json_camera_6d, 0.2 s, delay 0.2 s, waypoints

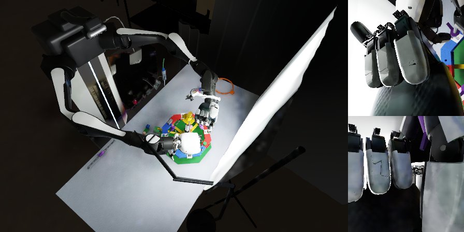R 76 127 919, 15 -31 94, -99 -3 15, 14, tips 39 88 66, 40 48 70, 23 74 8, 39 72 -5, 53 72 -17. L 148 26 761, 28 45 -85, -12 89 44, 39, tips 29 -105 73, 31 -40 75, 20 -74 9, 32 -73 -5, 47 -73 -20. Camera 1024, 0 -54 -84
{"right": {"position": [0.076, 0.127, 0.919], "rotation": [0.015, 0.950, 0.313, -0.988, -0.033, 0.148], "gripper": 0.014, "thumb": [0.039, 0.088, 0.066], "index": [0.040, 0.048, 0.070], "middle": [0.023, 0.074, 0.008], "ring": [0.039, 0.072, -0.005], "little": [0.053, 0.072, -0.017]}, "left": {"position": [0.148, 0.026, 0.761], "rotation": [-0.953, 0.016, -0.304, -0.124, 0.892, 0.435], "gripper": 0.039, "thumb": [0.029, -0.105, 0.073], "index": [0.031, -0.040, 0.075], "middle": [0.020, -0.074, 0.009], "ring": [0.032, -0.073, -0.005], "little": [0.047, -0.073, -0.020]}}

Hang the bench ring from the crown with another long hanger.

{"right": {"position": [0.076, 0.123, 0.921], "rotation": [0.016, 0.962, 0.272, -0.986, -0.031, 0.166], "gripper": 0.000, "thumb": [0.039, 0.088, 0.066], "index": [0.040, 0.048, 0.071], "middle": [0.023, 0.074, 0.008], "ring": [0.039, 0.072, -0.005], "little": [0.053, 0.072, -0.017]}, "left": {"position": [0.149, 0.025, 0.761], "rotation": [-0.954, 0.015, -0.301, -0.123, 0.893, 0.433], "gripper": 0.045, "thumb": [0.030, -0.104, 0.073], "index": [0.031, -0.040, 0.075], "middle": [0.020, -0.074, 0.009], "ring": [0.032, -0.073, -0.005], "little": [0.047, -0.073, -0.020]}}
